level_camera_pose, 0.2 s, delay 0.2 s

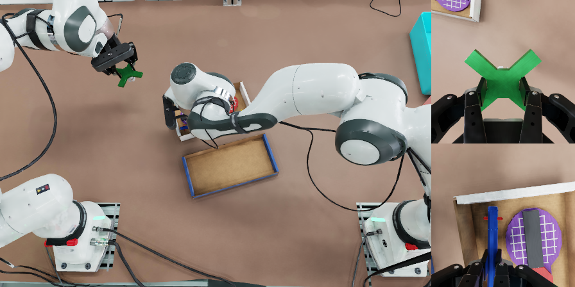R -109 1000 421, 0 100 0, -17 0 99, 13. L -347 847 562, 11 99 -8, -87 6 -48, 50. Camera 1036, -4 94 33, 100 4 0
R473750355500600500483500599013 L413712390511599492413506452050

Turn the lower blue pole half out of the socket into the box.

R473750355500600500483500599000 L409712390500600499406499467010
